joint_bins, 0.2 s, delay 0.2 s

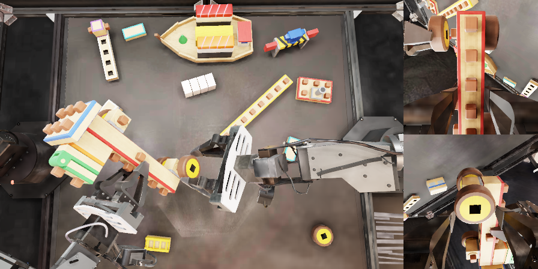R joints 6 0 21 -10 19 -138, -29 34 207, -2 77 -63, -86 30 40, 51. L joints -39 -4 26 59 86 20, -29 133 233, 71 -45 -54, -1 76 -64, 31. Camera -29 15 697, 13 0 -99, -1 -100 0

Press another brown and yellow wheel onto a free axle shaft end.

128 129 128 128 127 127 44 128 128 128 128 128 128 0
